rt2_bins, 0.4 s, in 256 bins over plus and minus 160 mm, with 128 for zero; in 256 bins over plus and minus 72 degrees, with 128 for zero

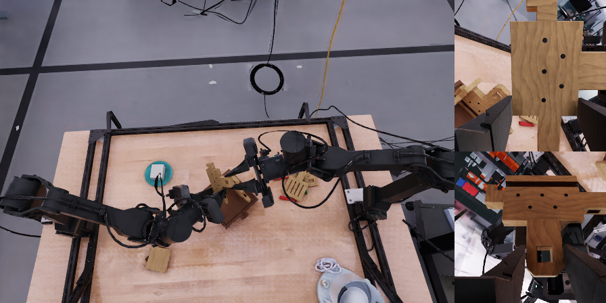R 40 -22 276, -14 96 -26, -74 -27 -61, 28. L 31 18 224, 65 -71 -26, -37 -60 71, 50. Camera -231 -5 996, 44 -1 -90, -6 -100 -1

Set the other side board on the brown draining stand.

0 128 128 128 128 128 128 206 128 128 128 128 128 128 60
